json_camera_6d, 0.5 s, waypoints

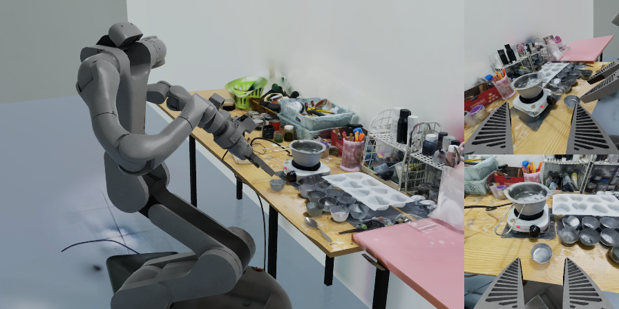R 112 49 1918, 62 55 56, 48 30 -83, 81. L 75 -67 2052, 87 46 -19, -44 54 -72, 119. Camera 799, 0 -94 -34
{"right": {"position": [0.112, 0.049, 1.918], "rotation": [0.622, -0.779, 0.077, 0.475, 0.298, -0.828], "gripper": 0.081}, "left": {"position": [0.075, -0.067, 2.052], "rotation": [0.227, -0.708, -0.669, -0.442, 0.537, -0.719], "gripper": 0.119}}

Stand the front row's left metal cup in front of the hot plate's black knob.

{"right": {"position": [0.111, 0.048, 1.919], "rotation": [0.623, -0.778, 0.076, 0.477, 0.301, -0.826], "gripper": 0.081}, "left": {"position": [0.075, -0.067, 2.052], "rotation": [0.227, -0.708, -0.669, -0.442, 0.537, -0.719], "gripper": 0.119}}
